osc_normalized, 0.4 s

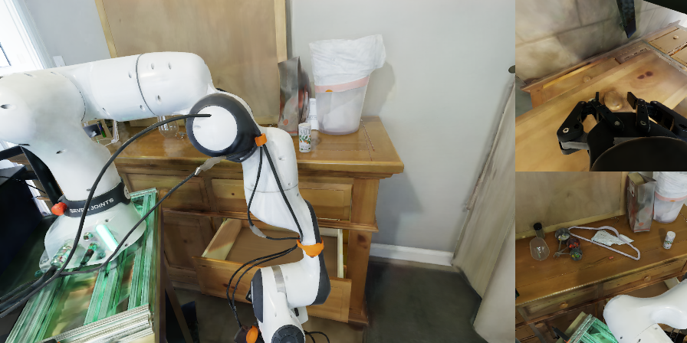R 339 -57 -398, 6 77 -63, -69 49 53, 66. Camera 218 -586 349, 24 86 -46, 94 -32 -10

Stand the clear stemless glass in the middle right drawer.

[0.001, 0.002, 0.000, 0.003, 0.002, -0.003, -0.51]
